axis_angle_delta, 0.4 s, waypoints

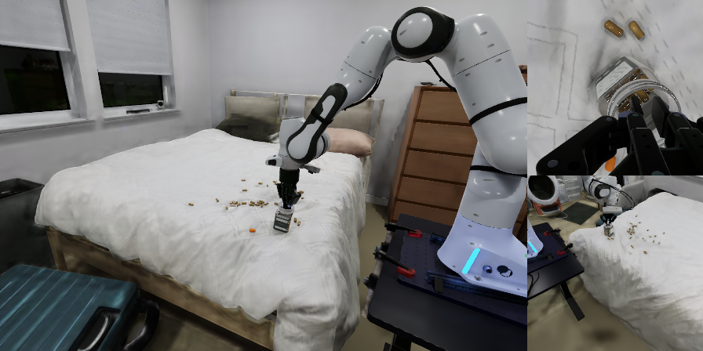R 565 -26 98, -1 0 -100, -88 48 1, 17. Camera 172 800 564, 49 -80 -35, -84 -53 4

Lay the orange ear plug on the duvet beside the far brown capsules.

position: 1.7 1.1 6.0; rotation: 0.24 -0.59 -0.77 0.6; gripper: 3.1
